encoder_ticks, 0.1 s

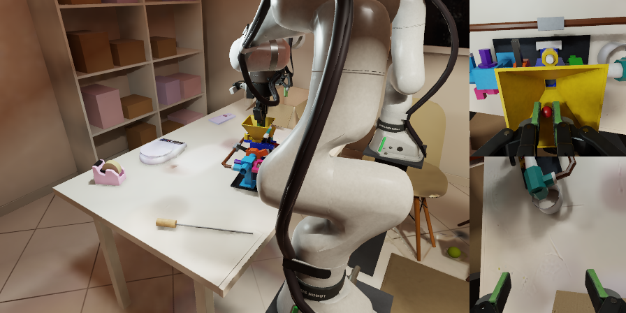R joints 17 10 -13 -119 33 110 -97, 496 -323 206, -27 46 -85, 96 1 -29, 86. L joints -72 15 24 -111 -8 124 -55, 390 18 212, -1 0 -100, 22 -98 0, 13. Camera -104 936 642, 49 -73 -48, -83 -55 -1
2244,2165,1906,697,2426,3297,945,86,1223,2216,2322,784,1962,3462,1420,13

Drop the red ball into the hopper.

2244,2165,1906,697,2426,3297,945,86,1229,2245,2321,785,1954,3495,1425,0
